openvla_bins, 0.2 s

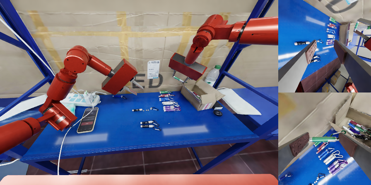R 257 -93 604, 15 28 95, 79 54 -29, 72. L -6 -13 518, 66 40 64, 71 -62 -34, 42. Base. Head 0 38. Camera 462, 0 -79 -62

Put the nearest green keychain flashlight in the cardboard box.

162 130 124 119 152 170 83 128 128 128 128 128 128 113 128 128 128 128 128
